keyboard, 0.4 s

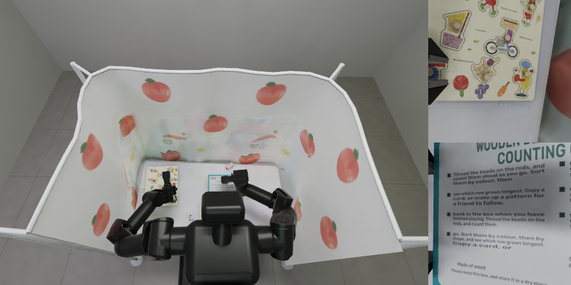R 215 1477 523, 20 98 0, -1 0 100, 86. L -270 1456 502, -9 88 48, 99 0 17, 20. Camera 1499, 1 86 51, 100 -1 0

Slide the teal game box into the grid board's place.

R> a57 w3 q2 j3 L> d2 r2 w1 x1
